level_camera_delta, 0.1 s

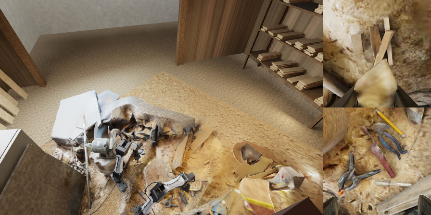R 185 1564 499, 2 100 1, 92 -1 -39, 75. L -278 1721 867, -2 100 -3, 53 -1 -85, 36. Camera 1662, 0 72 70, 100 0 0

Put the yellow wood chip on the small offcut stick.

R496501499500499502501 L503501508504499498495
